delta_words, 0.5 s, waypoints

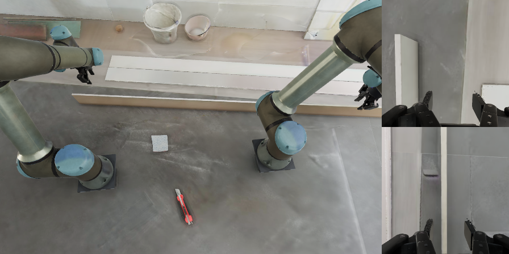R 847 987 585, 1 100 0, -7 0 -100, 48. L -581 988 771, 0 100 0, 7 0 100, 60. Camera 1122, -2 91 42, 100 2 0

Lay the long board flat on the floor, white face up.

R right 0 open 1 L left 2 near 92 tipaway 0 close 11
